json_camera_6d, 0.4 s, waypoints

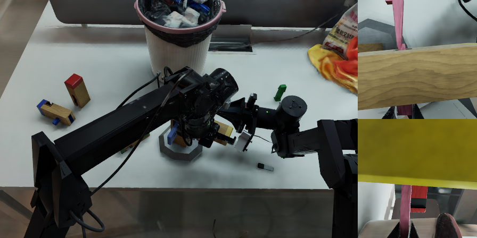R 107 -25 752, -98 -16 7, 4 -58 -82, 7. L 50 48 684, 11 38 92, 89 38 -26, 12. Camera 716, 2 -58 -81
{"right": {"position": [0.107, -0.025, 0.752], "rotation": [-0.172, 0.801, -0.573, 0.042, -0.575, -0.817], "gripper": 0.007}, "left": {"position": [0.050, 0.048, 0.684], "rotation": [0.446, -0.846, 0.292, 0.888, 0.379, -0.260], "gripper": 0.012}}

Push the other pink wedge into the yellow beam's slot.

{"right": {"position": [0.104, -0.024, 0.748], "rotation": [-0.173, 0.807, -0.564, 0.041, -0.566, -0.823], "gripper": 0.000}, "left": {"position": [0.050, 0.048, 0.684], "rotation": [0.446, -0.846, 0.292, 0.888, 0.379, -0.260], "gripper": 0.000}}
